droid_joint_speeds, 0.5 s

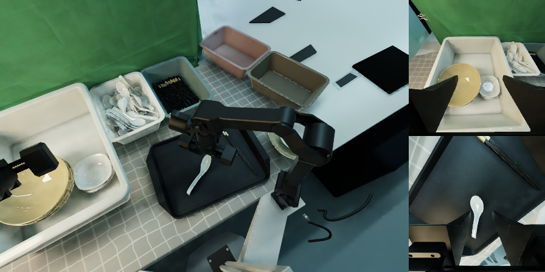R joints 37 96 73 -68 3 92, 235 -136 88, 0 -6 -100, -81 -58 3, 42. L joints 1 71 82 -51 1 -1, 347 306 304, 76 -1 -65, 1 -100 2, 86. Camera -27 27 745, 44 -25 -86, -49 -87 0

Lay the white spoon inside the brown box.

[0.21, 0.06, -0.02, 0.13, -0.08, 0.36, 0.52, 0.00, 0.00, 0.00, 0.00, 0.00, 0.00, 0.00]
